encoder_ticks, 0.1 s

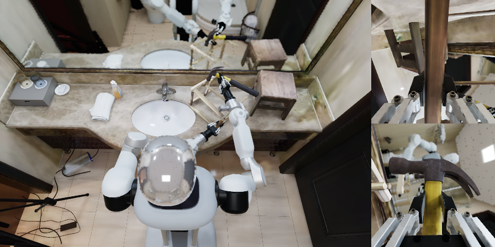R joints -35 63 16 78 -51 12 1, 755 -227 325, 93 33 16, -9 -21 97, 27. L joints 7 -83 78 -67 129 20 32, 553 -273 103, 69 -72 -9, 72 68 14, 22. Camera -160 -36 1294, 50 1 -86, 2 -100 1
1652,2770,2225,2937,1473,2183,2061,27,2125,1102,2931,1281,3518,2281,2411,22

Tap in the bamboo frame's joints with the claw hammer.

1651,2770,2227,2940,1475,2180,2059,0,2126,1103,2935,1279,3516,2273,2410,0
